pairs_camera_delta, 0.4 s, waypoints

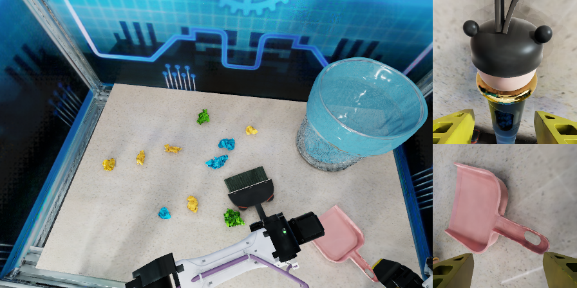R 408 319 566, -10 -4 99, 69 72 10, 54. L 153 244 702, 7 15 99, -92 39 1, 46. Camera 763, -1 -45 -89

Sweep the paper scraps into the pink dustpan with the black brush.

R: position x=+4 y=-8 z=+5 rotation rx=+11.5 ry=+0.5 rz=-23.7 grip=+1 | L: position x=+0 y=+0 z=+0 rotation rx=+0.0 ry=-0.1 rz=+0.0 grip=-1
